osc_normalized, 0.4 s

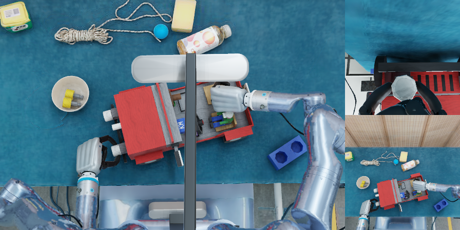R 438 -150 75, 21 -18 -96, -15 97 -22, 6, tips -26 101 103, -49 107 128, -53 87 95, -55 85 65, -70 83 53. L 260 183 63, 26 -83 -49, 95 30 1, 31, tips 21 100 116, 45 121 138, 38 76 82, 48 75 63, 62 70 51. Camera 49 14 1346, 25 0 -97, 0 -100 0

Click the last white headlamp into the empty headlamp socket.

[-0.093, -0.039, 0.000, -0.002, -0.004, -0.089, 1.00, 0.000, 0.000, 0.000, 0.000, 0.000, 0.000, 0.000, 0.000, 0.000, 0.000, 0.000, 0.000, 0.000, 0.000, 0.000, 0.030, 0.025, 0.002, 0.011, 0.004, -0.094, 1.00, 0.000, 0.000, 0.000, 0.000, 0.000, 0.000, 0.000, 0.000, 0.000, 0.000, 0.000, 0.000, 0.000, 0.000, 0.000]
